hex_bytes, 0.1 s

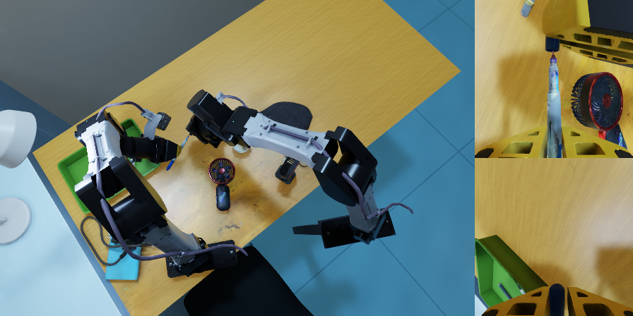R -134 783 292, -57 79 22, 68 61 -41, 9. L -183 777 232, 72 67 16, 68 -64 -37, 7. Camera 868, -1 97 26, 100 1 0

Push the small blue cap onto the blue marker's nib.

7F2801801800800800FFF800800800800800800FFF
